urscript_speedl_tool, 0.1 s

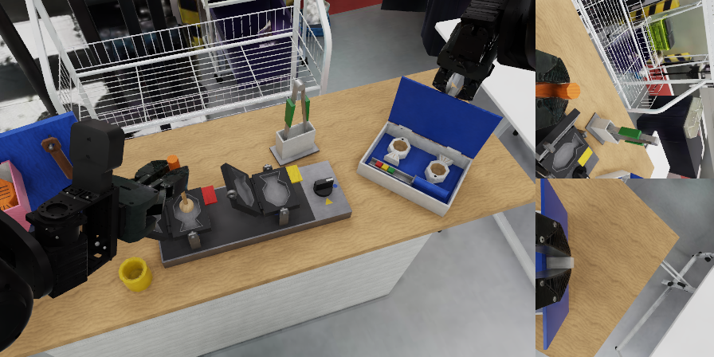R 350 561 578, 22 93 30, 82 -1 -57, 13. L -143 536 381, 31 52 79, 93 0 -37, 16. Camera 835, 0 83 56, 100 0 0

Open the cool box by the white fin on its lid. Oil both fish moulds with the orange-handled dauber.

speedl(in_tool([0.020, -0.008, 0.014, 0.00, 0.00, 0.00]), a=5) # right
rq_move(255) # right
speedl(in_tool([0.008, 0.006, 0.023, 0.00, 0.00, 0.00]), a=5) # left
rq_move(255) # left
